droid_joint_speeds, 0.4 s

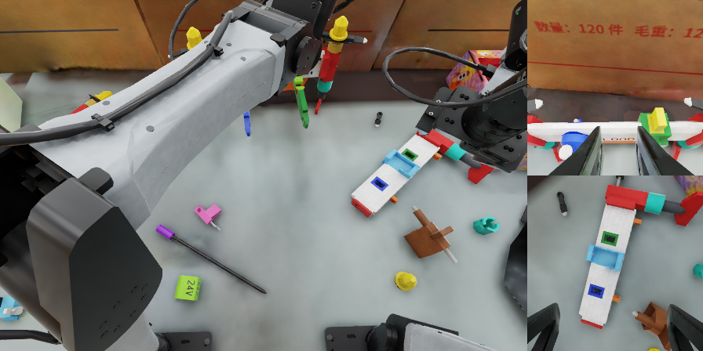R joints -16 84 79 -65 6 19, 306 -305 195, 29 -20 -94, -59 -81 -1, 85. L joints -33 113 101 -26 -33 -22, 505 -26 244, 86 8 -51, 9 -100 -1, 28. Camera 80 6 553, 43 -1 -90, -3 -100 0

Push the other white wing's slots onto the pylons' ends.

[0.15, 0.18, -0.22, 0.23, 0.12, 0.32, 0.13, 0.03, -0.03, 0.00, -0.05, 0.03, 0.02, 0.71]
